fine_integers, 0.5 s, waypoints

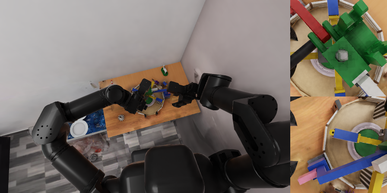R 372 -152 123, 11 26 -96, 94 -35 2, 52. L 375 55 107, 17 -13 -98, -61 -79 0, 34. Camera 163 52 908, 31 -4 -95, -15 -99 -1
37179,-15168,12297,-24345,-16950,-3689,5190,37517,5461,10726,28945,-9912,3133,3424

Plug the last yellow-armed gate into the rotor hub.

37184,-15186,12270,-24345,-16930,-3690,5231,38165,6034,10673,28292,-11192,3078,3516
